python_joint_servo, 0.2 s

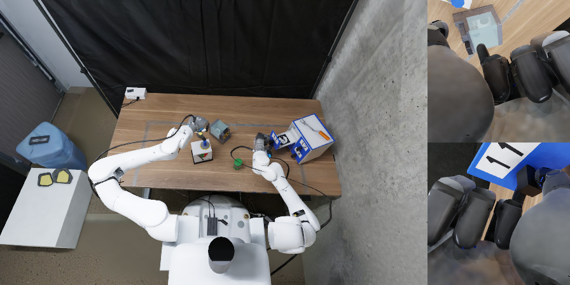R joints -52 -39 -18 -129 -112 37 60, 550 -292 151, 37 -87 -34, -92 -39 0, 14, tips -53 -152 225, -51 -174 224, -27 -140 130, -8 -146 122, 9 -152 116. L joints -25 67 90 -137 9 41 -28, 531 98 251, -1 0 -100, 100 -8 -1, 42, tips -63 146 219, -63 199 219, -28 152 127, -8 157 118, 9 162 111. Camera -86 39 1314, 47 1 -88, 3 -100 1
right.servo_j([-0.915, -0.682, -0.319, -2.248, -1.958, 0.651, 1.042])
right.gripper.move(0.014)
right.move_thumb(-0.053, -0.152, 0.225)
right.move_index(-0.051, -0.174, 0.224)
right.move_middle(-0.027, -0.140, 0.130)
right.move_ring(-0.008, -0.146, 0.122)
right.move_little(0.009, -0.152, 0.116)
left.servo_j([-0.441, 1.171, 1.569, -2.383, 0.149, 0.709, -0.492])
left.gripper.move(0.042)
left.move_thumb(-0.063, 0.146, 0.219)
left.move_index(-0.063, 0.199, 0.219)
left.move_middle(-0.028, 0.152, 0.127)
left.move_ring(-0.008, 0.157, 0.118)
left.move_little(0.009, 0.162, 0.111)

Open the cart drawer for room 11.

right.servo_j([-0.916, -0.668, -0.319, -2.254, -1.965, 0.662, 1.044])
right.gripper.move(0.000)
right.move_thumb(-0.053, -0.153, 0.225)
right.move_index(-0.051, -0.174, 0.223)
left.gripper.move(0.044)
